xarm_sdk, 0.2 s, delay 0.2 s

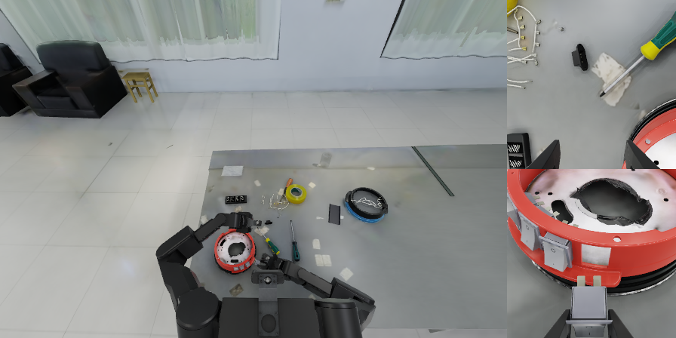R 290 21 63, 35 77 -53, 91 -41 1, 24. L 459 66 169, 37 -44 -82, -89 9 -45, 43. Camera -91 21 1158, 69 3 -72, 2 -100 -2
right.set_servo_cartesian([289.6, 20.6, 63.1, 178.8, -57.7, 67.1])
right.set_gripper_position(204)
left.set_servo_cartesian([459.1, 66.2, 169.4, -151.0, -21.0, -106.8])
left.set_gripper_position(365)

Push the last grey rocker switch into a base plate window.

right.set_servo_cartesian([295.0, 30.8, 59.8, 179.0, -57.4, 67.0])
right.set_gripper_position(0)
left.set_servo_cartesian([499.4, 8.3, 142.8, -175.4, -14.2, -86.4])
left.set_gripper_position(377)
